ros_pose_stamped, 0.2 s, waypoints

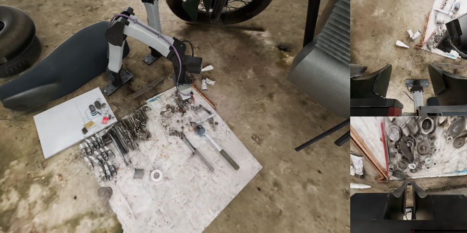R 317 38 61, 11 3 -99, -48 -87 -8, 12. L 281 209 362, 61 4 -79, 0 -100 -5, 87. Camera 667 -390 772, -30 34 -89, 74 67 0
right_pose: {position: {x: 0.3170, y: 0.0384, z: 0.0615}, orientation: {x: -0.966, y: 0.252, z: -0.050, w: 0.030}}
right_gripper: {position: 0.0124}
left_pose: {position: {x: 0.2808, y: 0.2088, z: 0.3615}, orientation: {x: -0.946, y: 0.007, z: -0.323, w: 0.024}}
left_gripper: {position: 0.0870}

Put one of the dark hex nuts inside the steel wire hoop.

right_pose: {position: {x: 0.2707, y: 0.1040, z: 0.0607}, orientation: {x: -0.950, y: 0.307, z: -0.048, w: 0.038}}
right_gripper: {position: 0.0000}
left_pose: {position: {x: 0.2809, y: 0.2089, z: 0.3616}, orientation: {x: -0.946, y: 0.007, z: -0.323, w: 0.024}}
